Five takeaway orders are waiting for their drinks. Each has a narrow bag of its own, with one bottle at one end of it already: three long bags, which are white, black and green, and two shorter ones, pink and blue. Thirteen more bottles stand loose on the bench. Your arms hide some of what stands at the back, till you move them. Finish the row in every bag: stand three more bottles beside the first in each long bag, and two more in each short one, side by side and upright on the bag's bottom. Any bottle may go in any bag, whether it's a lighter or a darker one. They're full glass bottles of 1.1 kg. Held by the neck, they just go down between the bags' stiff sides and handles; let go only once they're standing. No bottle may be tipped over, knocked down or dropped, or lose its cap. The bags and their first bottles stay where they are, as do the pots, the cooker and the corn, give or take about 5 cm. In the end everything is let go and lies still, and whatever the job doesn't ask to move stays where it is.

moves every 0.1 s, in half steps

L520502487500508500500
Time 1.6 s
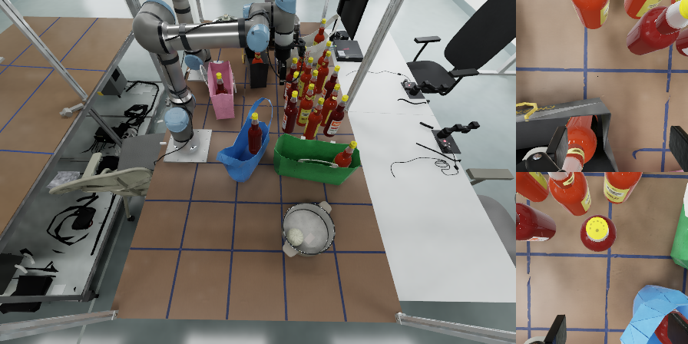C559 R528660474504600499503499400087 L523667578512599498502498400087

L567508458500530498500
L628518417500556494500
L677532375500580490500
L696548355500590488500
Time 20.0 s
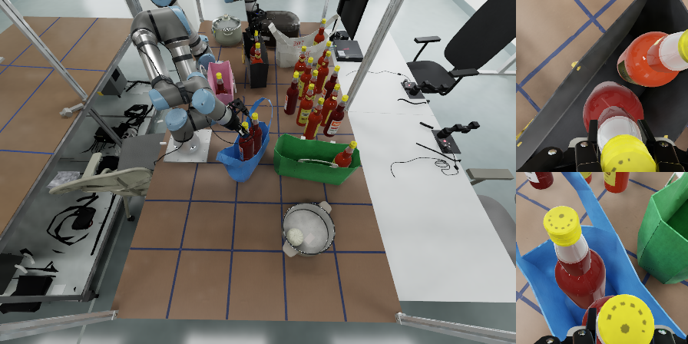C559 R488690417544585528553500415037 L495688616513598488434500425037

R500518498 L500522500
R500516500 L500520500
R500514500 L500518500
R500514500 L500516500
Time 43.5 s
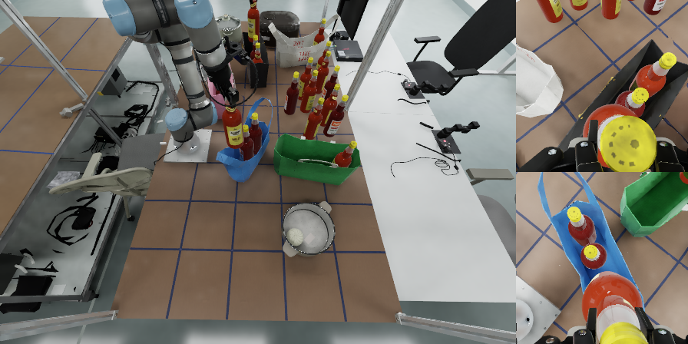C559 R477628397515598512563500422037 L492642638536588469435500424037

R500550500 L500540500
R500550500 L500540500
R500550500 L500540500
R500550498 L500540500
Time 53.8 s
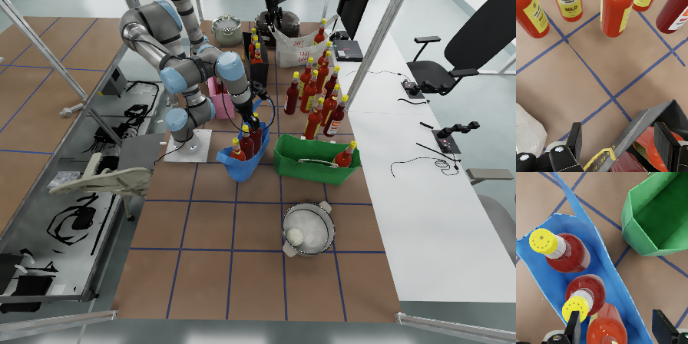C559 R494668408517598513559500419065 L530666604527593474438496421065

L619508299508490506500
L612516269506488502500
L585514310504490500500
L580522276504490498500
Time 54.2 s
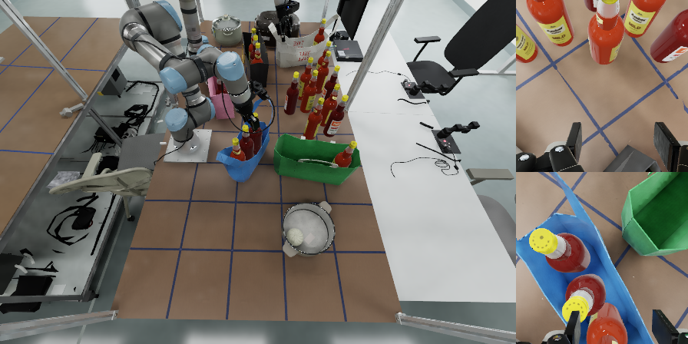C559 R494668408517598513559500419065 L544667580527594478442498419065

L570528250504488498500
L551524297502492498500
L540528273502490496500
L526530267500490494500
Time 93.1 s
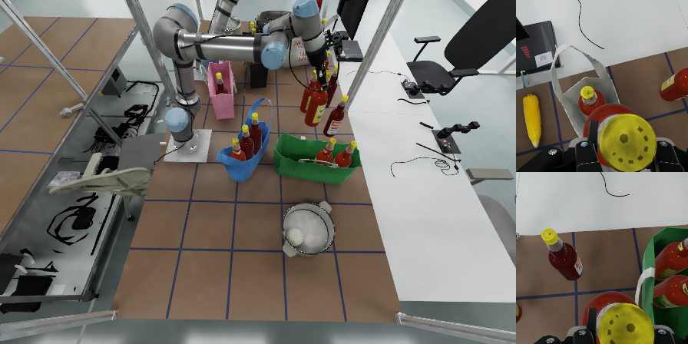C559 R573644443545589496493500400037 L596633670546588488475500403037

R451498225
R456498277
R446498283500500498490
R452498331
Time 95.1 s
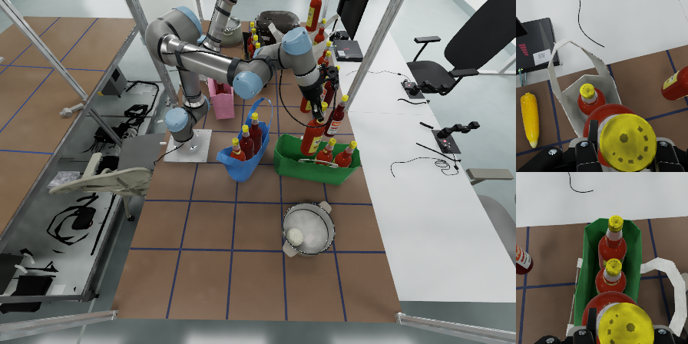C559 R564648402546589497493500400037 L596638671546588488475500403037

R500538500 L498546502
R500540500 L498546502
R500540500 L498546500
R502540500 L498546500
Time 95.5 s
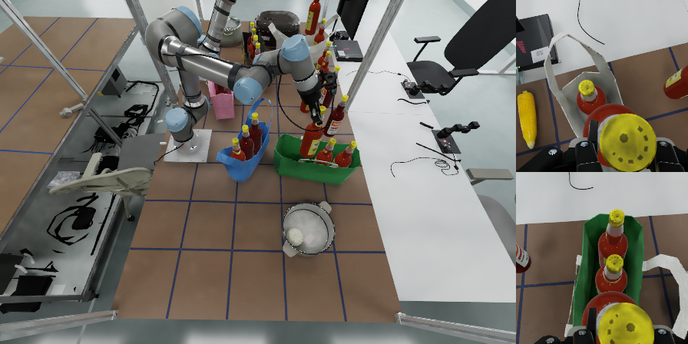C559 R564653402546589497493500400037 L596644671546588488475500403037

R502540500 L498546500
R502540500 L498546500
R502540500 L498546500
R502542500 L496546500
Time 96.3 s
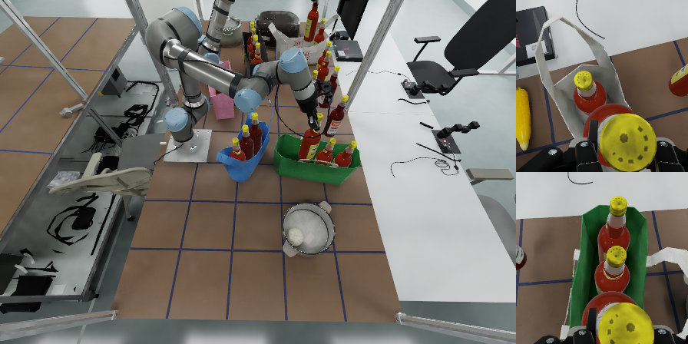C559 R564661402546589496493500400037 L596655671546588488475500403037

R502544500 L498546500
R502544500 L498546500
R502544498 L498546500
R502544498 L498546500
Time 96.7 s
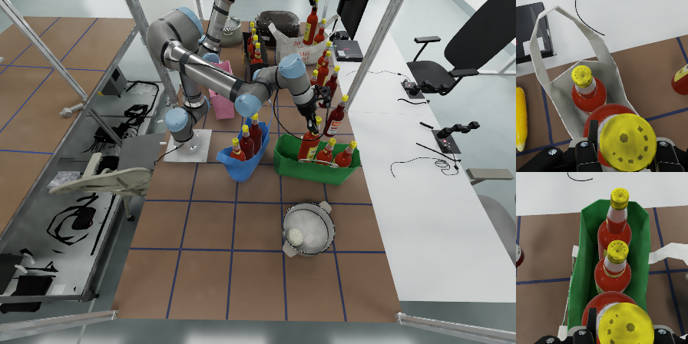C559 R564667402546589496493500400037 L596662671546588488475500403037

R502544498 L498546500
R502544498 L498548500
R502546500 L498548500
R502546500 L498548500
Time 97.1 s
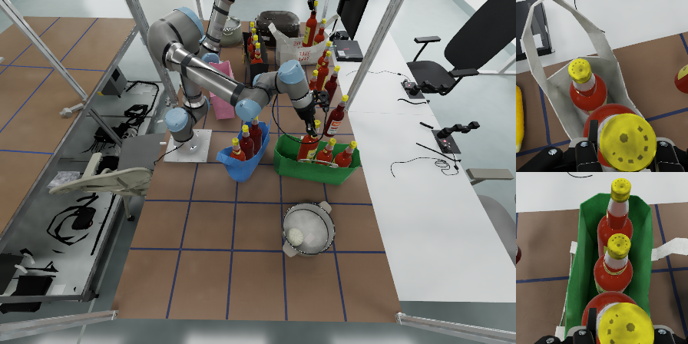C559 R564672402546589496493500400037 L596667671546588488475500403037

R502546500 L498548500
R502544500 L498550500
R502544500 L498552500
R502544500 L498552500
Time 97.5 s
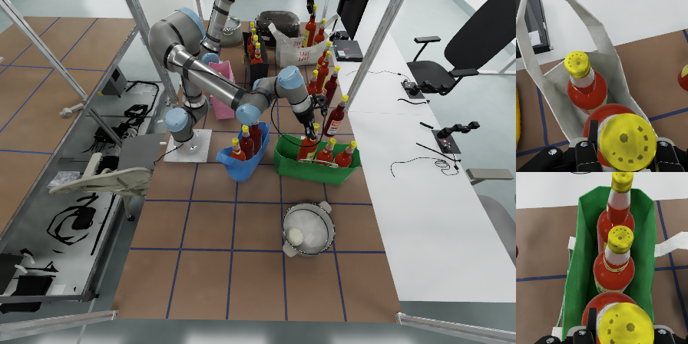C559 R564676402546589496493500400037 L596673671546588488475500403037

R502544500 L500552500
R502544498 L500552500
R502544498 L500552500
R502544498 L498552500
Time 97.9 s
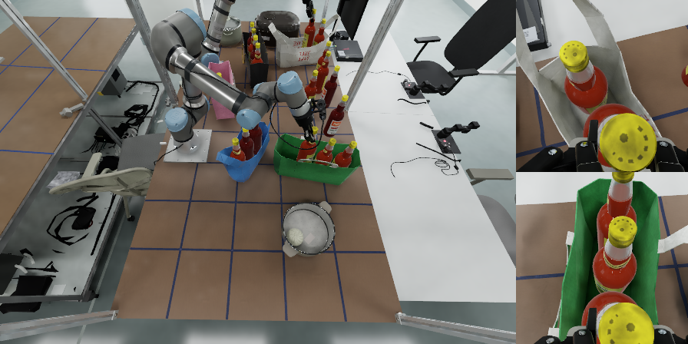C559 R564681402546589496493500400037 L596679671546588488475500403037

R502542500 L498550500
R502540500 L498548500
R502536500 L498540500
R502532500 L498538500
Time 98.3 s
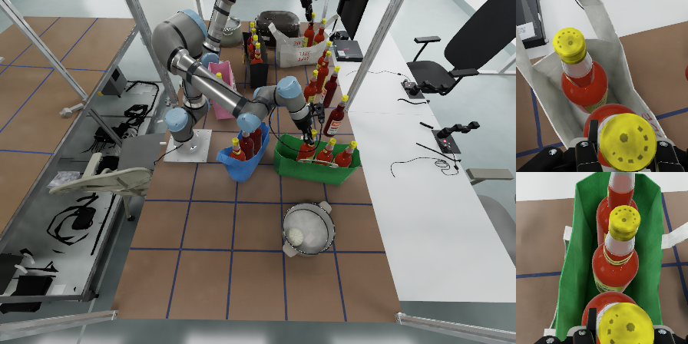C559 R564686402546589496493500400037 L596684671546588488475500403037

R502530500 L500534500
R502528500 L500532500
R500526500 L500530500
R500524500 L498528500
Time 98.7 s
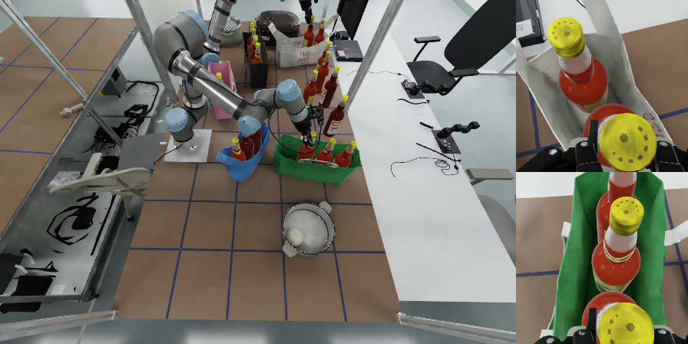C559 R564688402546589496493500400037 L596687671546588488475500403037

R500522498 L498526500
R502522498 L498524500
R502520498 L498520502
R502518498 L498518502
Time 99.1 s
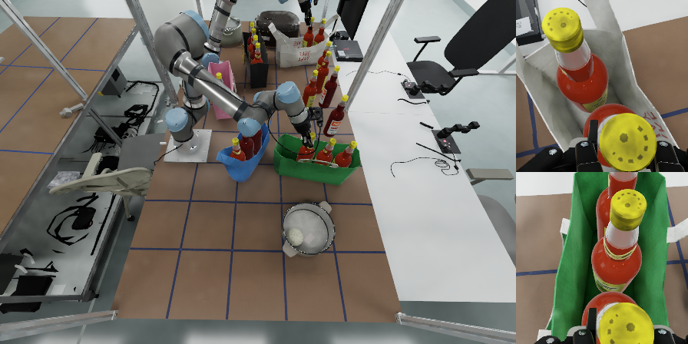C559 R564691402546589496493500400037 L596690671546588488475500403037

R502516500 L498518502
R502514500 L498516500
R502514500 L500514500
R500514500 L500514500
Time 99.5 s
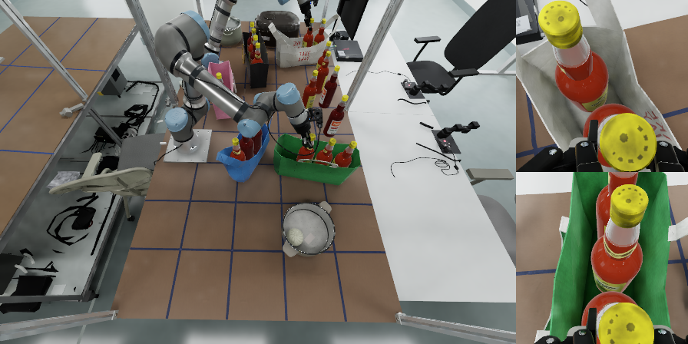C559 R564692402546589496493500400037 L596692671546588488475500403037

R500512500 L500512500
R500512500 L498512500
R502510498 L498510500
R502510498 L498510500
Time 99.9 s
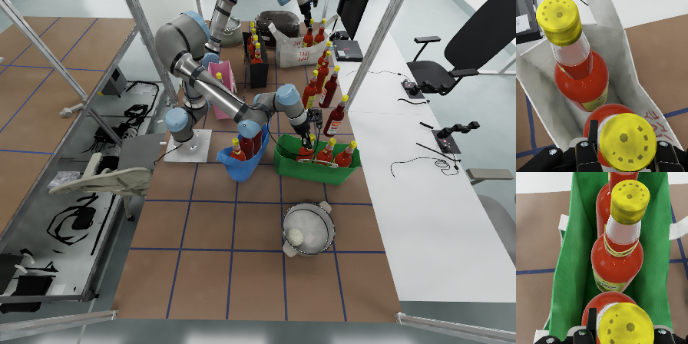C559 R564693402546589496493500400037 L596693671546588488475500403037

R502510498 L498510500
R502510498 L498510502
R502512500 L498512502
R500510500 L500510502
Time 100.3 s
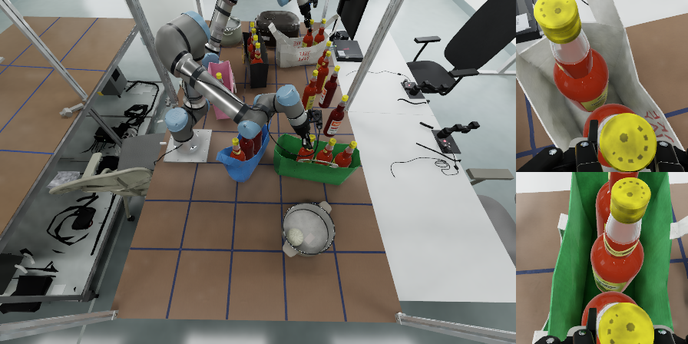C559 R564694402546589496493500400037 L596694671546588488475500403037

R500510500 L500510500
R500508500 L500508500
R502508500 L498508500
R502508498 L498508500
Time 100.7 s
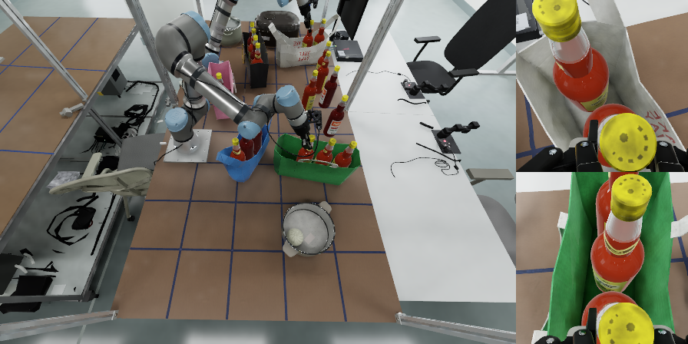C559 R564694402546589496493500400037 L596695671546588488475500403037

R502508498 L498506500
R502506498 L498506500
R502506500 L498506500
R500506500 L498506500
R500504500 L498506500
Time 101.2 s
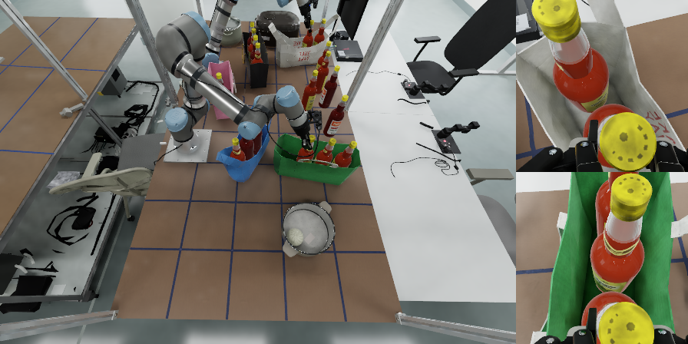C559 R564695402546589496493500400037 L596695671546588488474500403037

R500504500 L498506502
R500504500 L496506502
R498504500 L496506500
R498504500 L496506500
R498504500 L496506500
R498504500502500500529 L496506500498498502529
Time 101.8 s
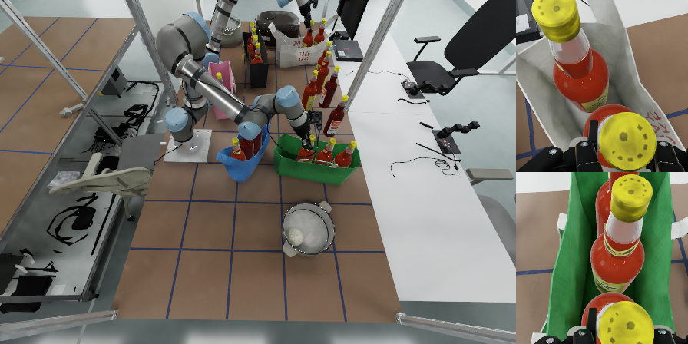C559 R565695402547588496493500400037 L596695671547588488474500403037

R498502500502500500529 L496504500498498502529
R498502500502500500529 L498504500498498502529
R498500500502500500529 L498502500498498502529
R488488500500500500522 L502490500500500502528
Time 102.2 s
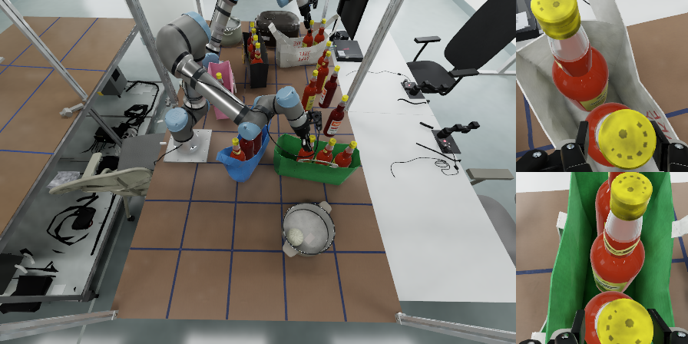C559 R564695402546588497493500400062 L595695671546588488475500403060

R476476503500500500508 L510478500500500500512
R454456503 L520456497
R436436506 L530438493
R412414506500502502500 L535416473
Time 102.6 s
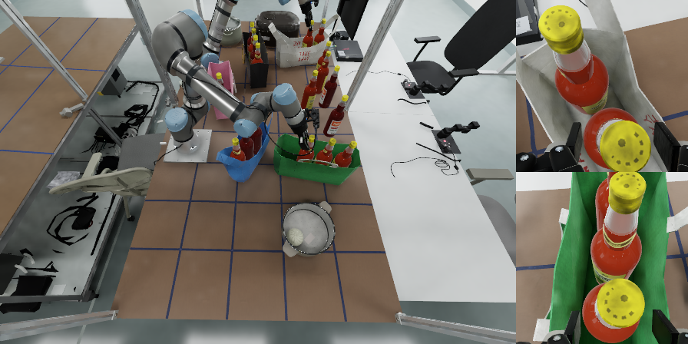C559 R560691403546589497492500400065 L597691670546588488475500403066

R392398507500504504500 L537398451500504500500
R380388507500508508500 L532388419500506498500
R372384505500512512500 L525384393500510496500
R372384499502518516500 L519382373498514494500
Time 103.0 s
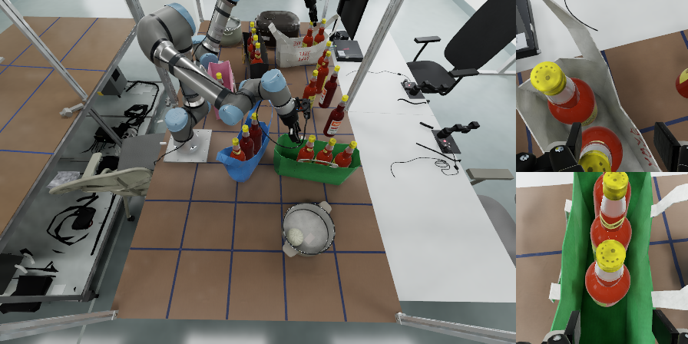C559 R547679403543590496490500401065 L601679662546588487473500404066

R372388495503520520500 L512380360498516492500
R404412494502516516500 L507408390498514494500
R414422490502516516500 L505420398498514494500
R422430488502516516500 L504428406498514494500
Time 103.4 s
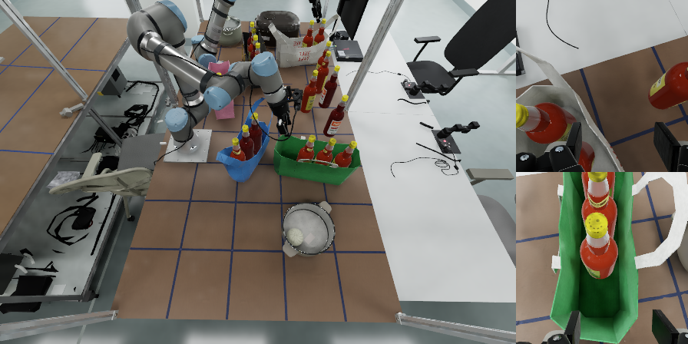C559 R534668402536593494482500402065 L603668648547586483467499406066

R432440484502516514500 L502438418498512494500
R442446482502514512500 L502444428498512494500
R458460485502510508500 L501460448500508496500
R474472491500506506500 L499472466
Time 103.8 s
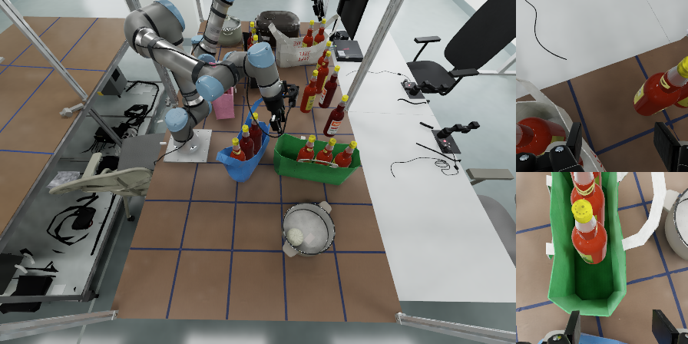C559 R527662401530595493477500403065 L603662639548585480463499407066

R484482494 L500482482
R492488498 L500488490
R496492500 L500490496
R498494500 L500492498
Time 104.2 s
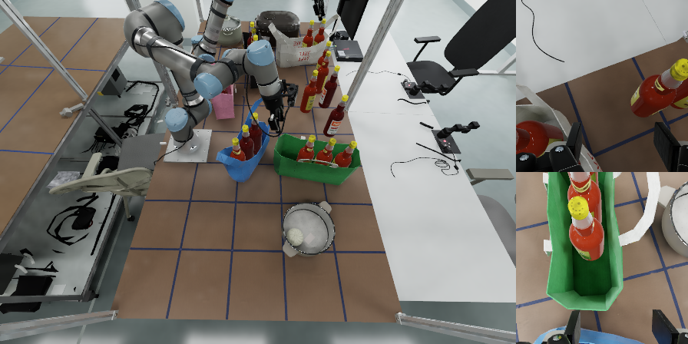C559 R525661400529595493476500403065 L603661638548585480462500407066

R498494500 L500494500
L500496500
hold
hold
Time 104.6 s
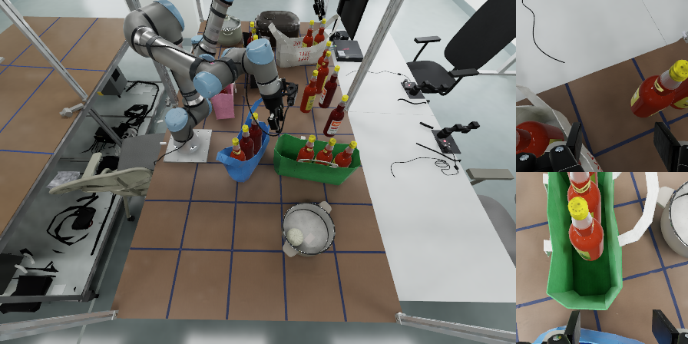C559 R525660400529595492476500403065 L603660638549585480462500407066

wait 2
L507504476
L530514411500504500500
L557528314500506500500
L578546204500510498500
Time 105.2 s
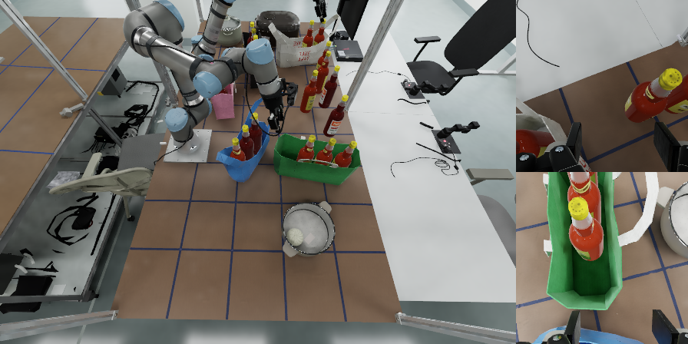C559 R525660400529595492476500403065 L606661628548585480461500408066

L565544238500508498500
L547534299500506498500
L539542245498508498500
L530550175498510496500
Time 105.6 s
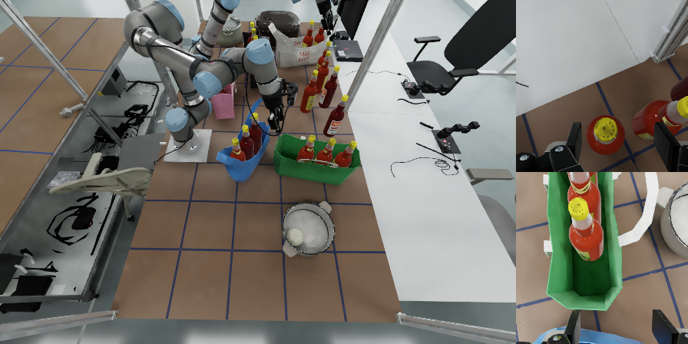C559 R525660400529595492476500403065 L613665598548585478458501409066

L523544215498508496500
L512536282498506498500
L498538256498506496500
L485540242496506496500
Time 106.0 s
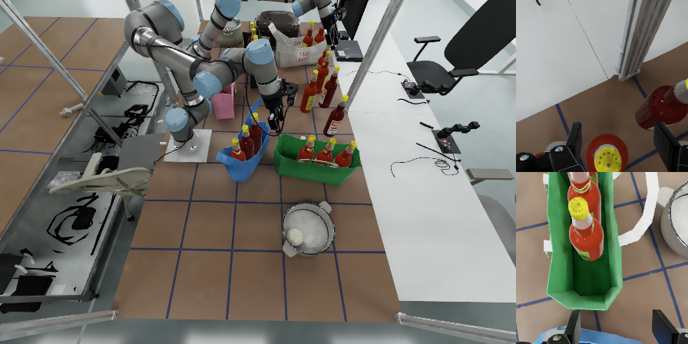C559 R525660400529595492476500403065 L615670566549584476455501411066

L486534284496506496500
L483532312496504498500
L487522378
L492516426
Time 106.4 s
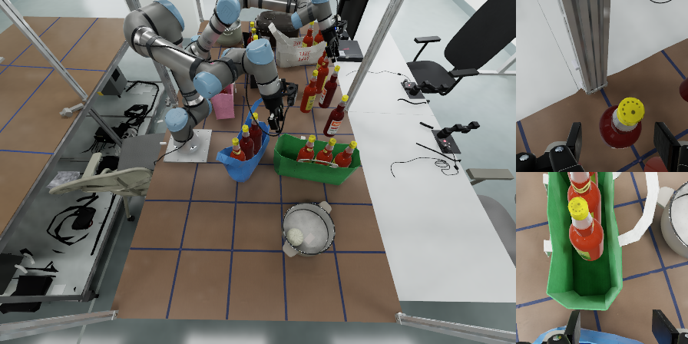C559 R525660400529595492476500403065 L613673542550583473453500412066

L495512460
L498508482
L500506492
L500506496
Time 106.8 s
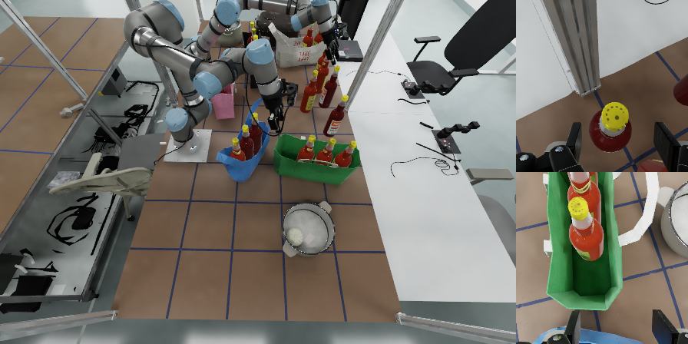C559 R525660400529595492476500403065 L612674539549583473453500412066

L502506498
L502504500
hold
hold
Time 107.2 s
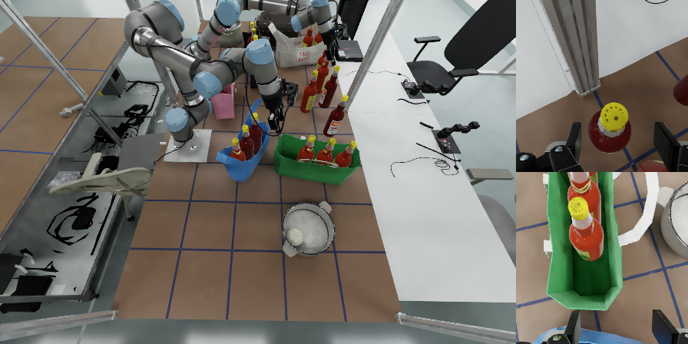C559 R525660400529595492476500403065 L613674539549583473453499412066

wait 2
L502510500
L506522498
L508534498
L510544496
L510550496
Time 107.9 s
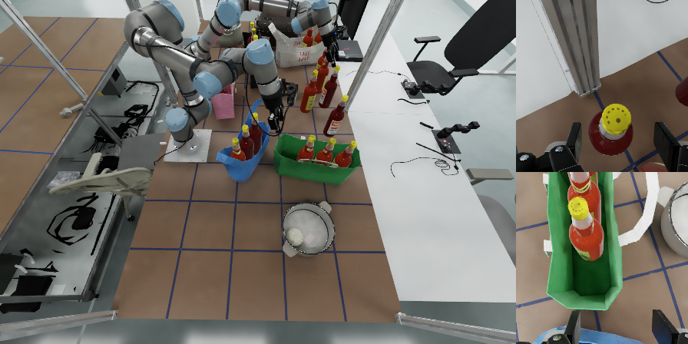C559 R525660400529595492476500403065 L614677539550583473453499412066

L510550494
L510552494
L510552494
L508552492
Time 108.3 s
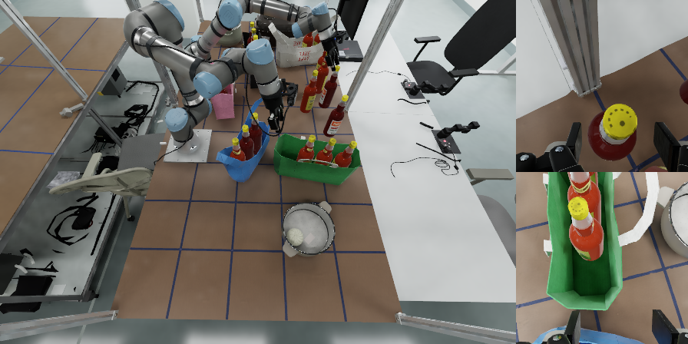C559 R525660400529595492476500403065 L615683538550583473453499412066

L508552494
L508552492
L508552494
L508548494
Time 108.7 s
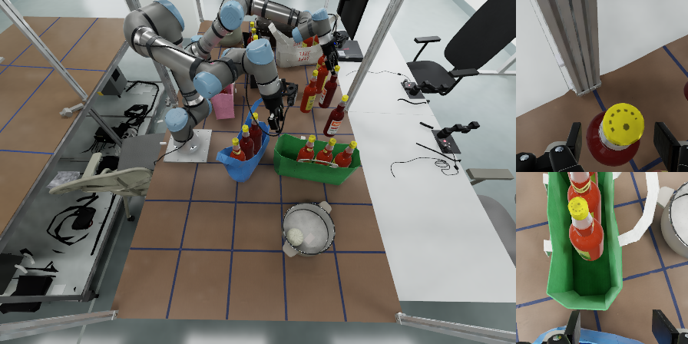C559 R525660400529595492476500403065 L616689537550583473453499412066

L508548494
L508548494
L508544494
L506536494
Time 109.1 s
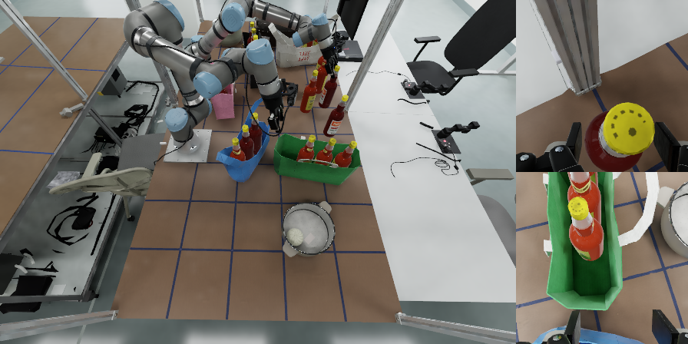C559 R525660400529595492476500403065 L617693537550583473453499412066

L504530496
L502522496500500500460
L500514498500500500460
L498510498500500500460
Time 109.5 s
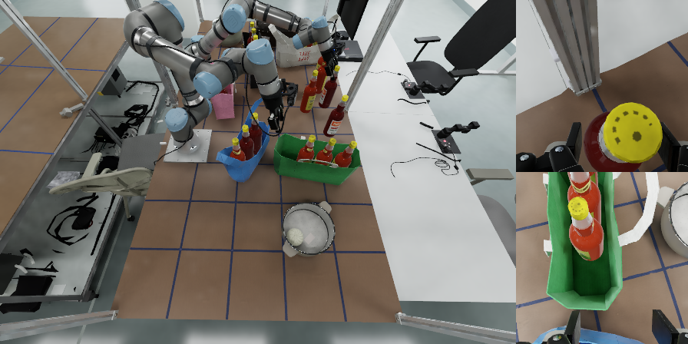C559 R525660400529595492476500403065 L618696536550582473453500412061

L498506498
L498506498500500500460
L498504498502500500460
L498504498502500500462
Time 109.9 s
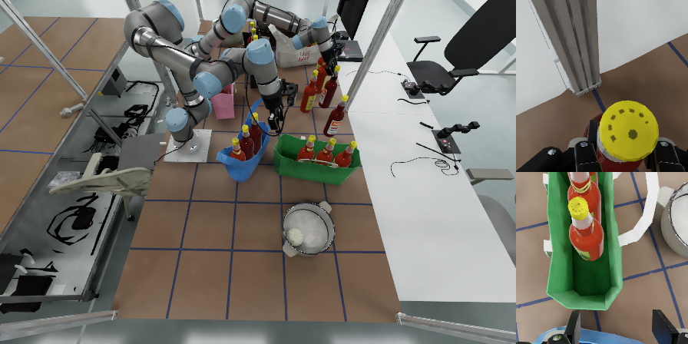C559 R525660400529595492476500403065 L618696536550582473453500412037

L498504500502500502462
L498504500500500502462
L498504502
L498504502
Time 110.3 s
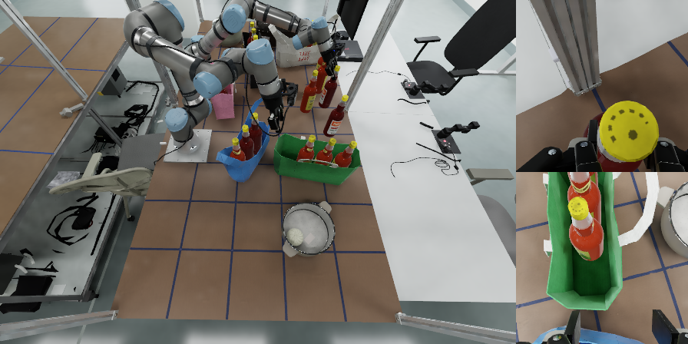C559 R525660400529595492476500403065 L618696536550582473453500412037

L498504500
L498504500
L498490502
L496478502
L488450508
L480424513
L463392525500498498490
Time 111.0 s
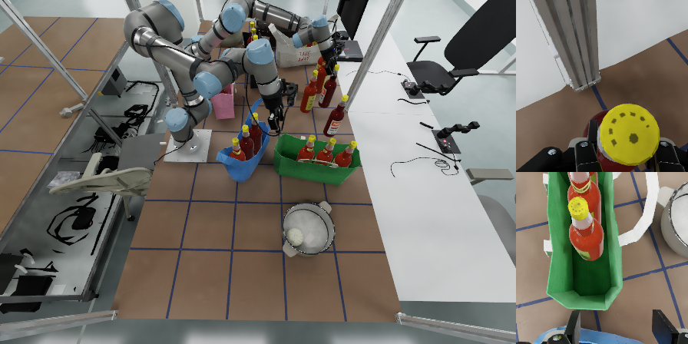C559 R525660400529595492476500403065 L617694537548583474453499412037

L449364535
L429358546
L415360556500496498490
L406364562
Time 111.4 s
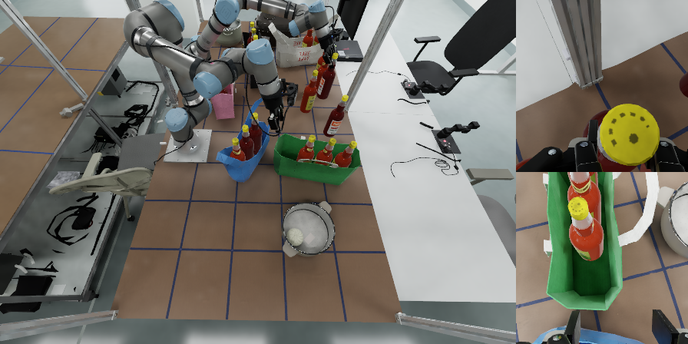C559 R525660400529595492476500403065 L609679542549583474454500411037

L398368567
L392374569500496498490
L388380573
L394392569500496498490
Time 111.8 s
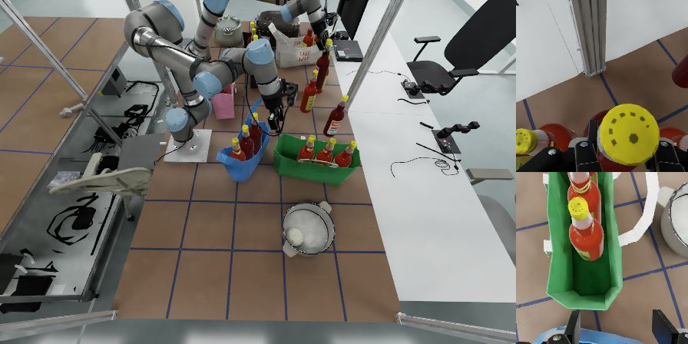C559 R525660400529595492476500403065 L597665550550583475456500410037

L402404563
L419422552
L435436542
L455454527
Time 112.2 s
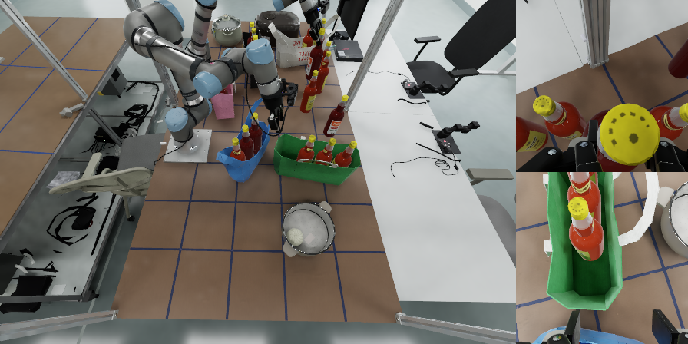C559 R525660400529595492476500403065 L587656557550583476457500410037

L472468517
L484478508
L492484504
L494488502
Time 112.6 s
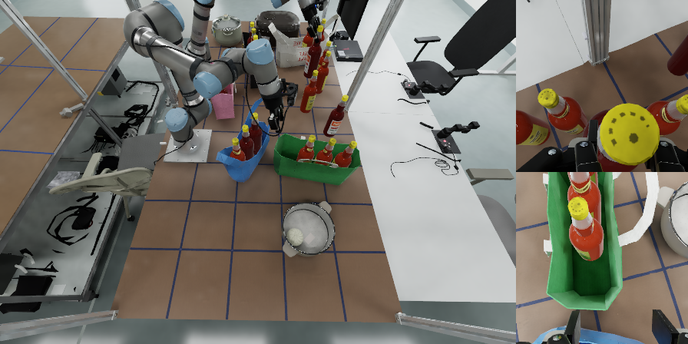C559 R525660400529595492476500403065 L584654558550583476457500410037

L496488502
L498490500
L500492500
L500494500
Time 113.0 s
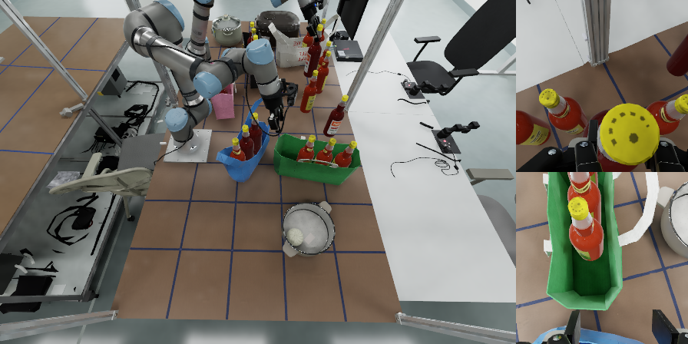C559 R525660400529595492476500403065 L584653558551583476457500410037

hold
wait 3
L504500518
L514500566502498502490
L522498639502500504490
